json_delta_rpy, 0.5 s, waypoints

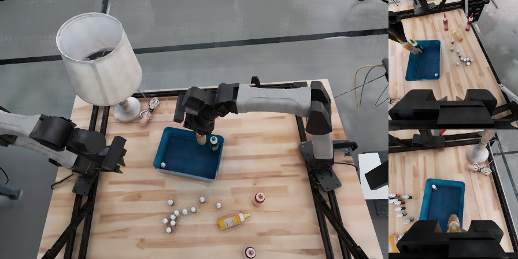R 94 -16 167, 7 49 -87, 99 -12 1, 18. L -57 252 222, -16 -55 -82, -96 26 1, 22. Camera -315 -61 1001, 45 8 -89, 0 -100 -9

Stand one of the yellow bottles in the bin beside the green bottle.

{"right": {"position": {"x": -0.2, "y": -6.7, "z": -17.2}, "rotation": {"roll": 0.6, "pitch": -0.4, "yaw": -0.3}, "grip": 0.00}, "left": {"position": {"x": 0.0, "y": 0.1, "z": 0.0}}}
